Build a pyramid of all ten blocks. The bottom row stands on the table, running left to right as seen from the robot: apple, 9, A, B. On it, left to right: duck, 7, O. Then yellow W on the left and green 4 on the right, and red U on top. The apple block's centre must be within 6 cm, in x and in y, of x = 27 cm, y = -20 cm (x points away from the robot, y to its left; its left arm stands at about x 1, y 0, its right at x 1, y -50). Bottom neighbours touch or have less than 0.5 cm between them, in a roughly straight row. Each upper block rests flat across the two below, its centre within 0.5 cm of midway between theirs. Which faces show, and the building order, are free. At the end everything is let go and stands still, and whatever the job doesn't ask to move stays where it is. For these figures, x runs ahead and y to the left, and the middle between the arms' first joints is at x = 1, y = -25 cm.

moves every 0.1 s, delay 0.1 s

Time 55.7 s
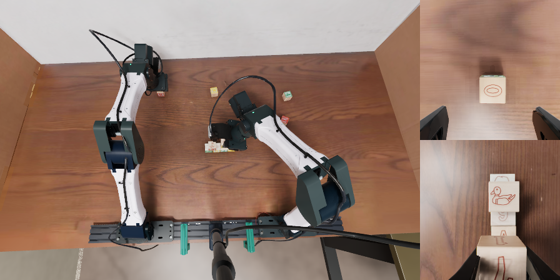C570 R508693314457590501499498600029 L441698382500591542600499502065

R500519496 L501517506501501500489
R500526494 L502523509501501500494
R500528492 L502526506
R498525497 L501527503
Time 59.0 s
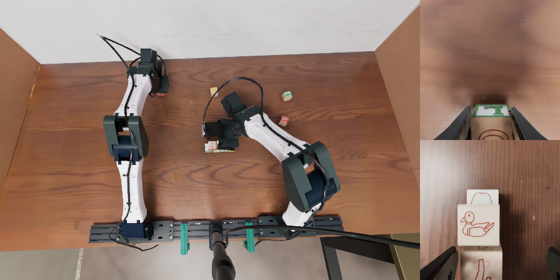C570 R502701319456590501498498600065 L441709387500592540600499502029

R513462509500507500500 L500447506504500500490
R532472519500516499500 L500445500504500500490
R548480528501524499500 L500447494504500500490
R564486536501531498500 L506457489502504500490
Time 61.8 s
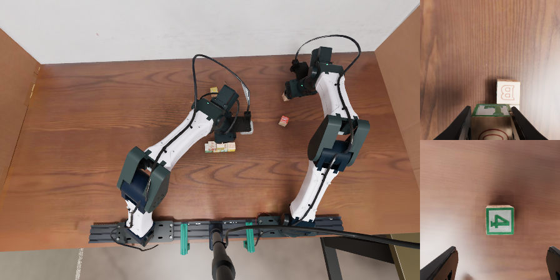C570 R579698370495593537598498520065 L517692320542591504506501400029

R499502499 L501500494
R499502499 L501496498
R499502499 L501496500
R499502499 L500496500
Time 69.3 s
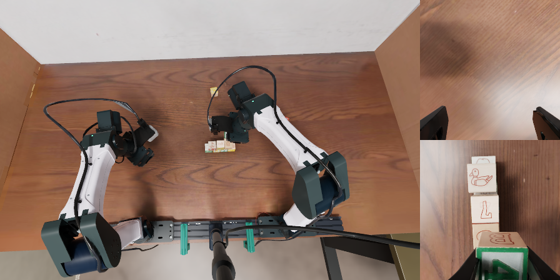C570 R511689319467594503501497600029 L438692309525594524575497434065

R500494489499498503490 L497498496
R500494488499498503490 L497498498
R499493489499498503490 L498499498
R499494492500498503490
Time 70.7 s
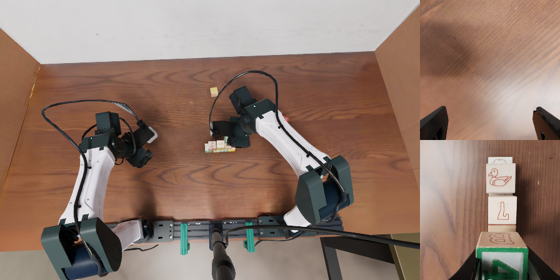C570 R511691315465594500498499600029 L438691308523594525575500433065

R494519503
R494519504
R495518504499502498490
R496519504497502497490
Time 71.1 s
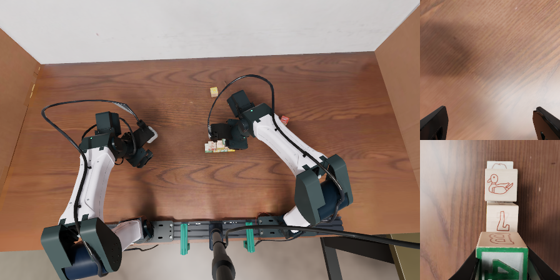C570 R509694315463593502496496600029 L438691308523594525575500433065

R498517503497502497490
R499513504498502498490
R499510504499502498490
R499509504499502498490
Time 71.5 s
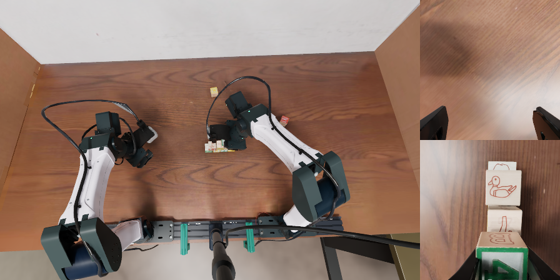C570 R509696315464593501496497600029 L438691308523594525575500433065

R499509504499502498490
R499509504499502498490
R500508504
R500504503
R500501503
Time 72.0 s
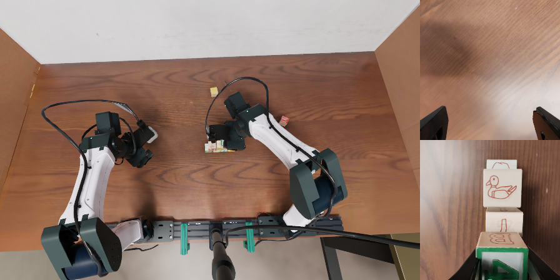C570 R509698315465594500497499600029 L438691308523594525575500433065

R500500503
R500500503
R500500503
R500500503
hold
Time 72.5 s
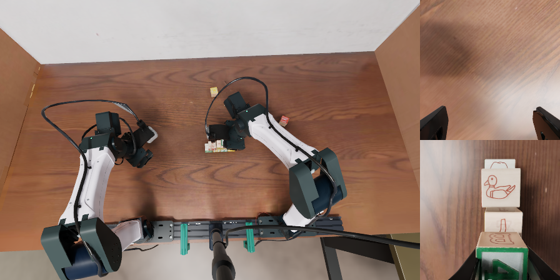C570 R509698315465594500498499600029 L438691308523594525575500433065

hold
hold
hold
R500500500500500500537 L500500500500500500488
R500500500500500500537 L500500500500500500488
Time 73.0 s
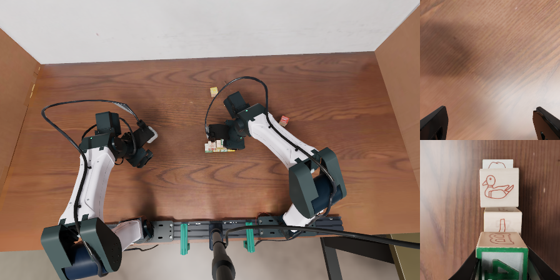C570 R509698316466594501498499600036 L438691308523594525575500433062

R500499500500500500522 L500500500500500500494
R499497499
R499497499
R499497499
R496492504 L507500506501498500500
R494487509 L514500512502497499500
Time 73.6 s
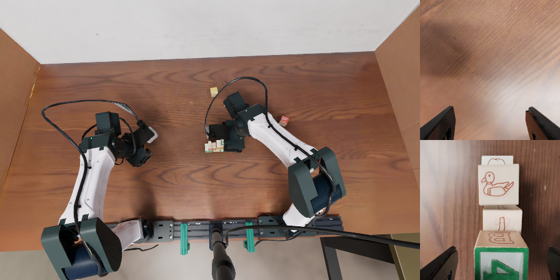C570 R509699316466594501498498600065 L438691308523594525575500434054

R493477510 L527500527505491498500
R494473507 L539500538506485497500
R501467504499505501500 L549503546505478495500
R508464504499511501500 L552504552504473494500
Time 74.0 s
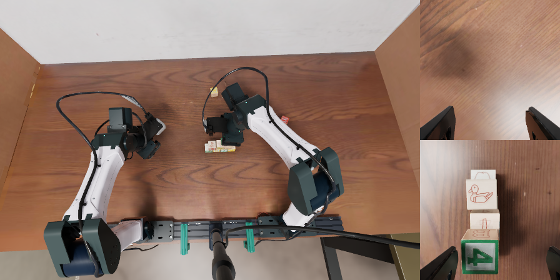C570 R507690320466594502498497600065 L447690318523590536578505438054

R524476506499523501500 L553502558505470494500
R536483512501534501500 L553499564508468494500
R552488515501546501500 L552501565509467494500
R559494513499553500500 L551505565510467495500
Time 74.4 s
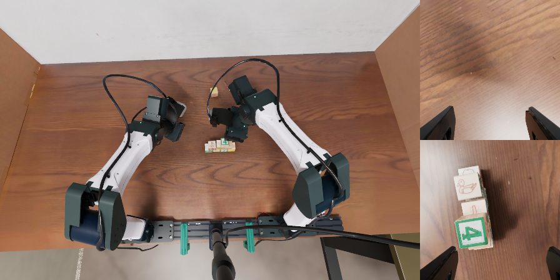C570 R512684323466594509520497598065 L466693336519586547590504457054

R562502511498556500500 L551507565510467495500
R563507511498558500500 L551508566511467495500
R564514510498559500500 L551506567513467495500
R564519510498559501500 L552505566514467495500
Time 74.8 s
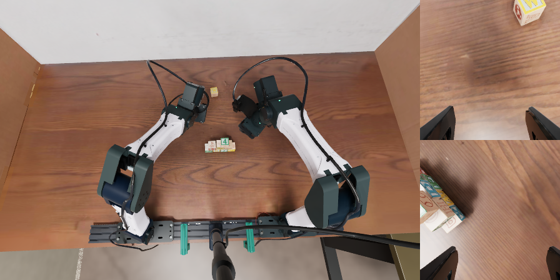C570 R530685329476593527569497573065 L484697357508581558599502483054

R564523510498559501500 L544501558513471496500
R565525509499560501500 L537499548512474496500
R565525509499560500500 L523497535510480497500
R566528507497560500500 L516496526509485498500
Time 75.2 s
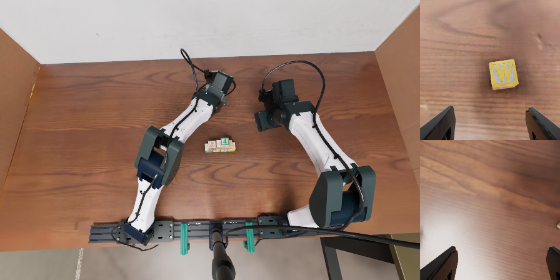C570 R547691337492592538597499523065 L498699374495575566600499508054

R559526504496554500500 L508498514506490499500
R551520502497547500500 L506500509504494500500
R537509503499535499500 L505503504503496501500
R528501506501525499500 L506504504502498501500
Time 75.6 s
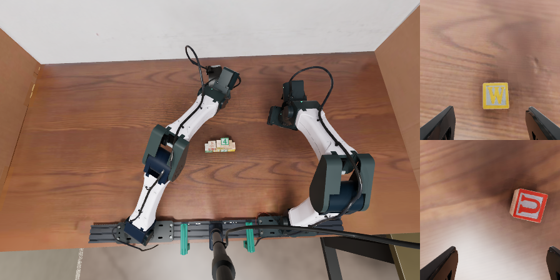C570 R562698339511594533596499472065 L499697379491572568598497517054

R518498504501516499500 L506505504502498502500
R513499500500510498500 L507505504
R510501498499506498500 L506504502
R509501497499504498500 L503502500
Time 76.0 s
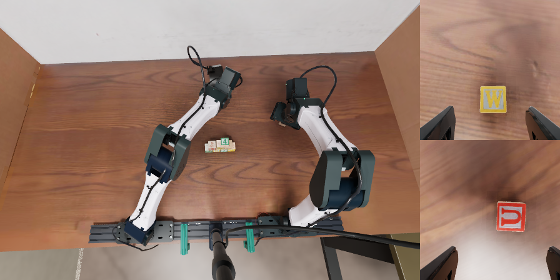C570 R566698342515593533591500458065 L501698379489571569598497518054

R508501497499503498500
R508502497499503498500 L500497502
R507502497 L500498502
R505502497
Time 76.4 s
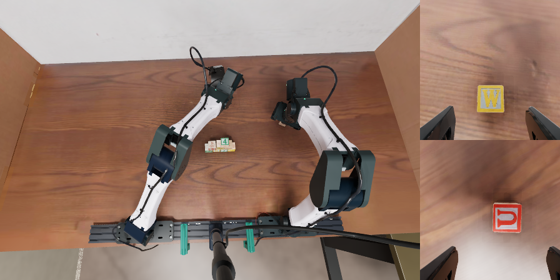C570 R567698342517593533590499456065 L501698380488571570598498519054

R503502498 L499503499
R501502498 L499503499
R500502498 L499503499
L499503499
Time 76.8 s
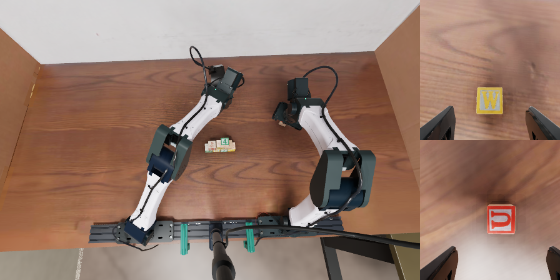C570 R568698341518593532589498455065 L501697380488570570598498519054

L499503499
L499503499
L499503499
L499502499
L499503499
L499503499
L499503499
L499502499
L499502499
L500502499
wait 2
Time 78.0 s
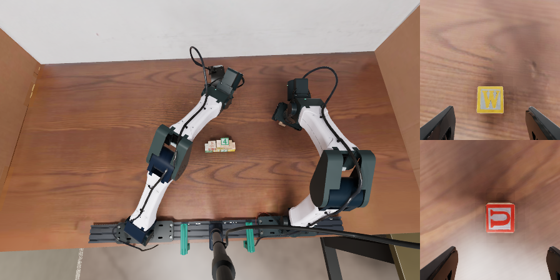C570 R568698341518593532589498455065 L501698380488571570598498519054

hold
L497509504
L494518509
L495524510
L494528509
L494523509
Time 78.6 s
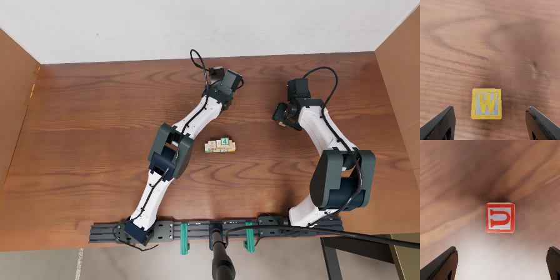C570 R568698341518593532589498455065 L501703381489570570598497519054

L496518509500500501500
L497513508
L498509508
L498505508
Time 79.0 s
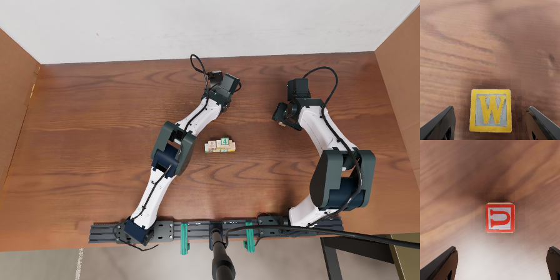C570 R568698341518593532589498455065 L500711382488571569598498520054

L498502509
L499500508
L499498508
L500494509
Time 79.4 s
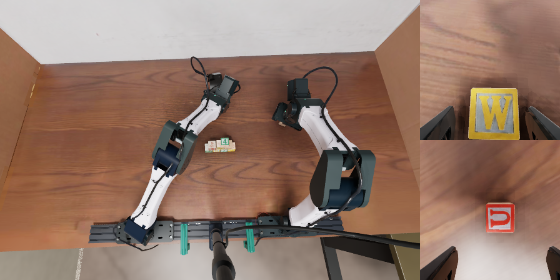C570 R568698341518593532589498455065 L500714383487572568598499520054

L500492508
L500492508
L500491508
L500492508
L501492507
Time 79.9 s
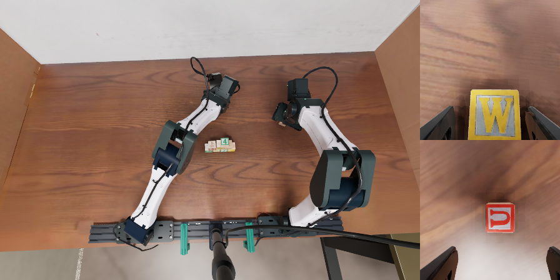C570 R568698341518593532589498455065 L499715383487572568598499520054

L502492506
L502494503
L502496501
L501499500
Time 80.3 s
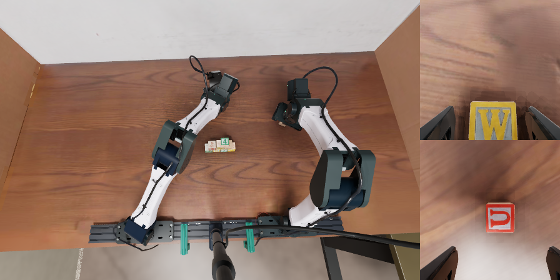C570 R568698341518593532589498455065 L499713385488571570598498519054

hold
L500499500500500499466
L500499500500500499466
L500499500500500500484
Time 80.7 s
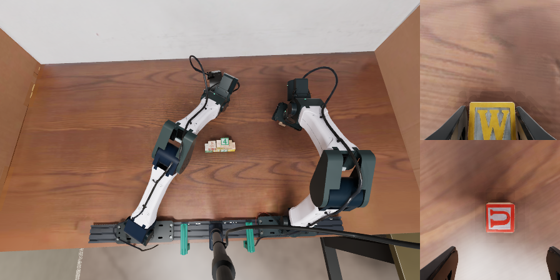C570 R568698341518593532589498455065 L500713385488571570598498519032

L500499500500500500492
L500499500500500500492
L500499500500500500492
L501494502
L502489504
L502479505
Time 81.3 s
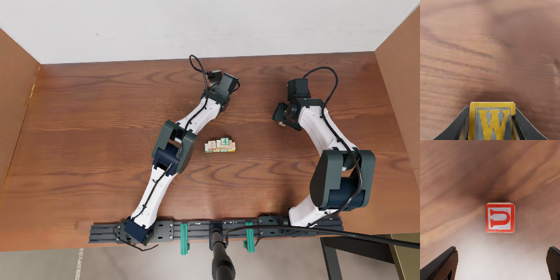C570 R568698341518593532589498455065 L500712385488571570598498519029

L501473504
L499467496500505501490
L499460488501510500490
L498450469501522501490
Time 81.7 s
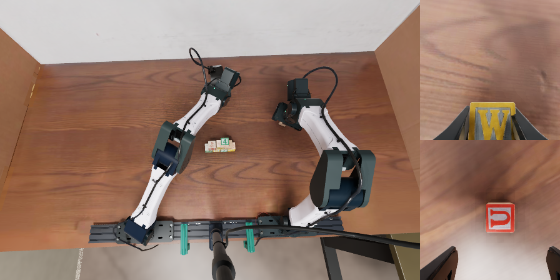C570 R568698341518593532589498455065 L500706385489572569599499517029

L499435455503533499490
L500435441503544500490
L501445432502551500490
L503471425501556502490
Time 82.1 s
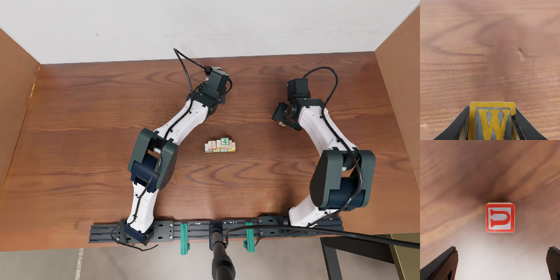C570 R568698341518593532589498455065 L499690372511570570599498487029

L505491422500559503490
L507501419500561502490
L508501418501562501490
L508496416502563499490
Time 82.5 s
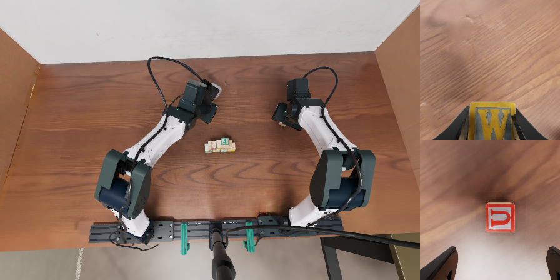C570 R568698341518593532589498455065 L498688349543573553578498438029

L508492415504563496490
L508489425505556494490
L508488436506549493490
L507488453507537493490
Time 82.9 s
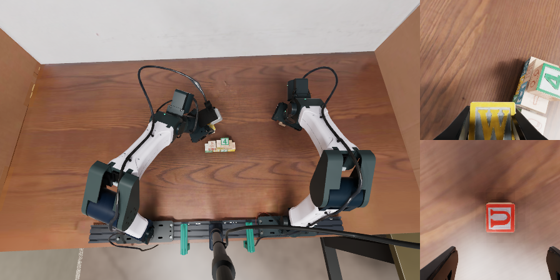C570 R568698341518593532589498455065 L498689325563576517533494406029

L506488467507527493490
L504487480506516493490
L503488487504509494490
L502489490503505495490
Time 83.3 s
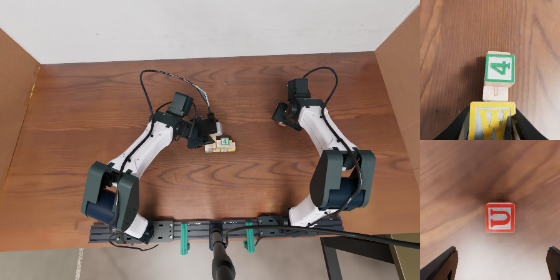C570 R568698341518593532589498455065 L499689317568573503508497400029

L501490491501503496490
L501490491501503496490
L501490491501502497490
L501493491500502497490
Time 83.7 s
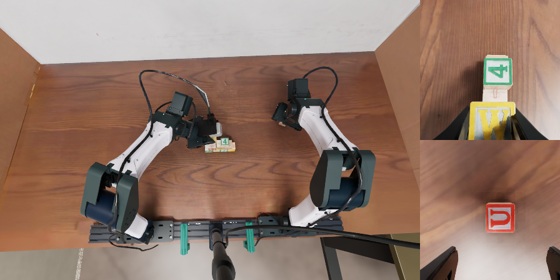C570 R568698341518593532589498455065 L500687317569572503506499400029

L500498493
L500502495
L499503497
L499502499
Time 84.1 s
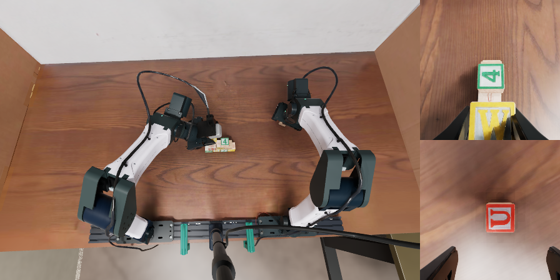C570 R568698341518593532589498455065 L500686315571570502504499400029

hold
hold
hold
R502509504500500500488 L500511497
R504519507500500500488 L501521493
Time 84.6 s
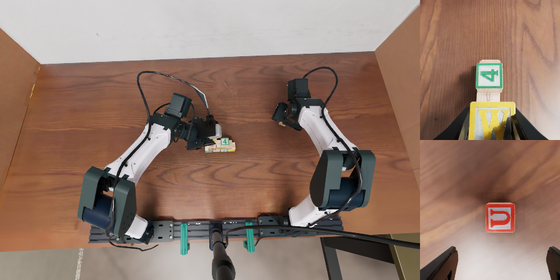C570 R568698341518593532589498455063 L500686314571570502504499400029

R505527509499500500494 L502525492
R505534506 L503524494
R504532504 L505520500
R503527504 L508518502
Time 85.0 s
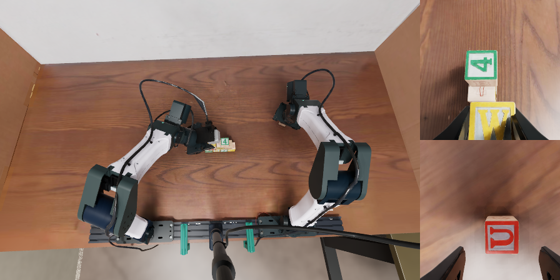C570 R569705344518593533589499454054 L499693313572570504504501400029

R502522504 L510518504497500502490
R502519503 L511518504496500503490
R502516502 L512514506497499502490
R502514501 L513508510
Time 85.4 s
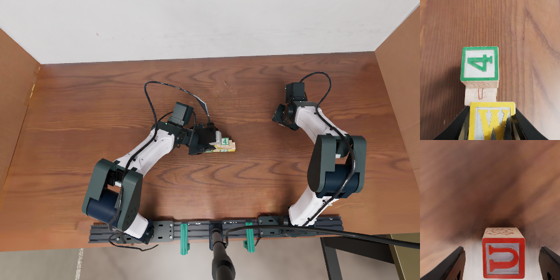C570 R570710345518593532589499454054 L501697313571570502503499400029

R501511501 L511503511
R500509500 L509502510
R500508500 L508501509
R500508500 L508501509
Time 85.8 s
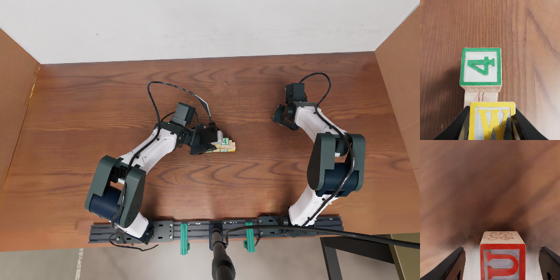C570 R571711346518593532589499454054 L502698314572570501504498400029

R500508500 L508501509
R500507499 L508501509
R500504499 L505502506
L502502504
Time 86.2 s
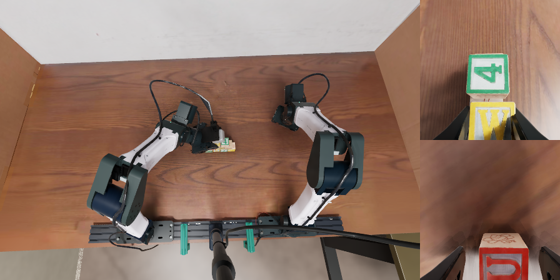C570 R571713346518593531589498455054 L503698315571570502504498400029

L501502502
hold
hold
hold
